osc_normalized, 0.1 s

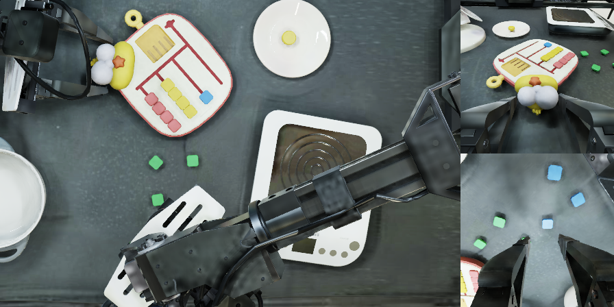R -211 -12 42, 1 -1 -100, -75 67 -1, 31. L -9 59 18, -14 -87 -47, -99 13 5, 52. Camera -114 -1 884, 0 -11 -99, 0 -99 11

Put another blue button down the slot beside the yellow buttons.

[-0.001, 0.002, -0.018, 0.000, 0.000, 0.000, 0.00, 0.000, 0.000, 0.000, 0.000, 0.000, 0.000, 0.54]
